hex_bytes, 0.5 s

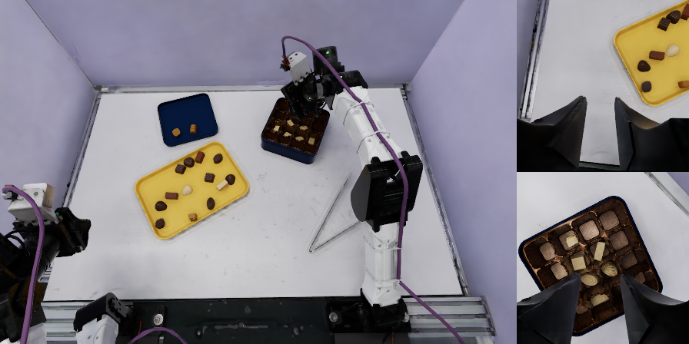R 111 668 540, -40 75 52, 75 -6 66, 45. L -403 592 168, -9 54 84, 99 0 10, 30. Camera 803, -1 90 44, 100 1 0

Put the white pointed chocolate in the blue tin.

A16186A07BBF91A4CB767800800800800800800A4E
